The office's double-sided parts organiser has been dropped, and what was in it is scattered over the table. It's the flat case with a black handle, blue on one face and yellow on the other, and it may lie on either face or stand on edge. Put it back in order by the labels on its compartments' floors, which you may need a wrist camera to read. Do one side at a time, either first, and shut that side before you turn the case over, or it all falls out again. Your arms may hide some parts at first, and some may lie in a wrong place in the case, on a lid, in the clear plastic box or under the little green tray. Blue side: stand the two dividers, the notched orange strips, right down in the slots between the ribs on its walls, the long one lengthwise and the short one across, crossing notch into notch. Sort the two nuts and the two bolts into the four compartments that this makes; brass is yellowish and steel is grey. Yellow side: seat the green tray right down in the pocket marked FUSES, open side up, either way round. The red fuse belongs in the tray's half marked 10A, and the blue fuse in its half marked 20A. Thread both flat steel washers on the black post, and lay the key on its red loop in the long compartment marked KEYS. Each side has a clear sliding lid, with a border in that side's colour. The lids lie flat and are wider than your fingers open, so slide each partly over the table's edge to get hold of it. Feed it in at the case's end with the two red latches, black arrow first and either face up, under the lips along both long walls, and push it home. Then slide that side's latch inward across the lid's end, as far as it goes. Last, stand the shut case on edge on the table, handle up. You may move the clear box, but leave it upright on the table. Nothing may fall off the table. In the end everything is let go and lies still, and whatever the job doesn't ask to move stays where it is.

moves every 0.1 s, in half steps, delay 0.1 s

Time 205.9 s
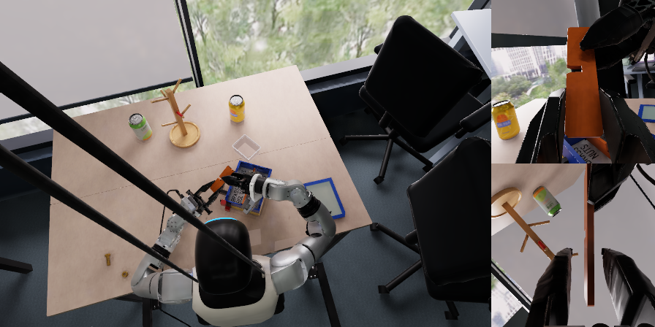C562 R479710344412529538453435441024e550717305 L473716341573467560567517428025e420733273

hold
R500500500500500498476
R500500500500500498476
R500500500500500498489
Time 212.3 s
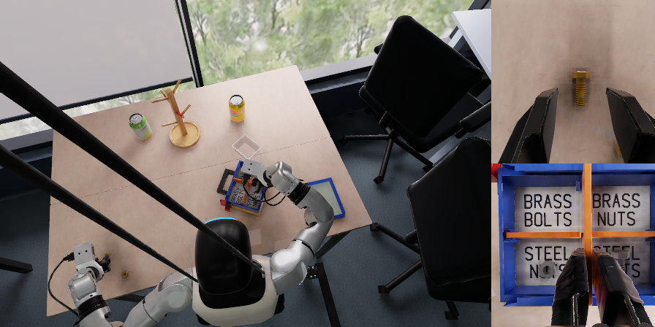C562 R500743352452586516533501594005e546706312 L377752292482582554595500531038e413705238

R494514499503496506496
R494512499505498509496
R496512500505498511496
R496512500505498511496
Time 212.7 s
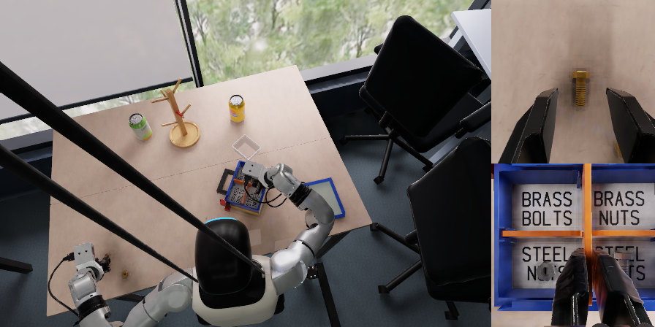C562 R500746351449585516533501595005e547708311 L377752292482582554595500531038e413705238

R496512500505498509496
R498512500505498507496
R498516500503498504496
R498520500
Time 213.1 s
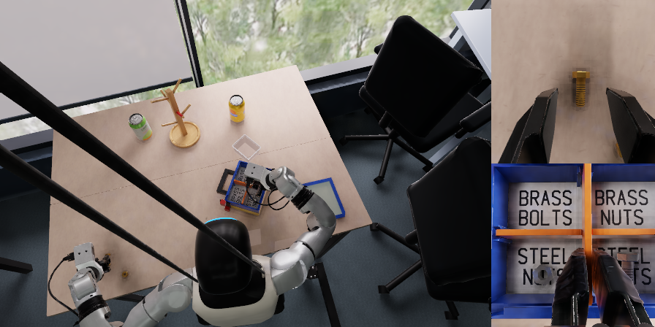C562 R500748351445582518532501595005e549711309 L377752292482582554595500531038e413705238

R498522500
R498526498
R496520498
R496514498
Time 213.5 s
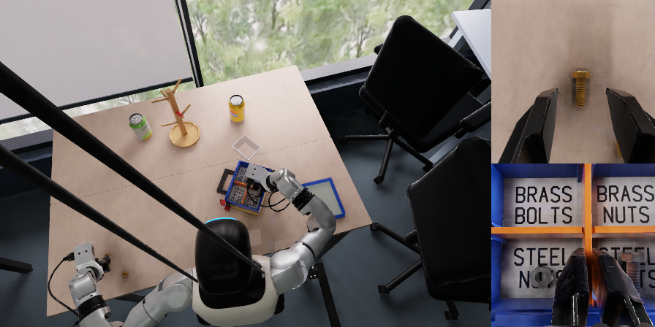C562 R500751351444581518533502594005e549712308 L377752292482582554595500531038e413705238

R496510498
R496510498
R498512498
R498512498
R498510496
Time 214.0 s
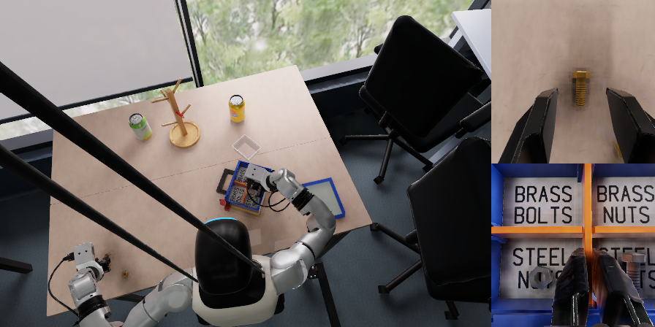C562 R500751352444580518532501595005e549713308 L377752292482582554595500531038e413705238

R499510494
R501510494
R501510494
R501510494
R501510494
R501510494
R501510494498498500514
R501510494498498500513
R501508494498500500509
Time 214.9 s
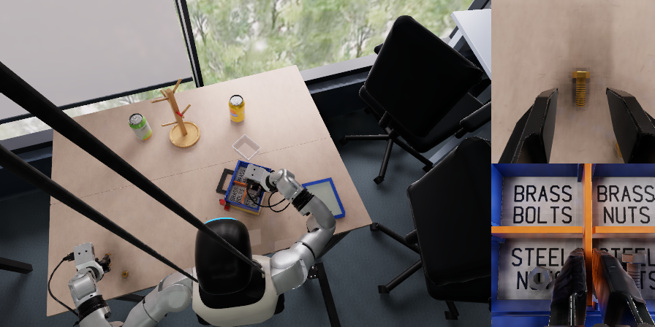C562 R500752351443580518532501595011e549713308 L377752292482582554595500531038e413705238

hold
R502496502
R500496502
R500466502
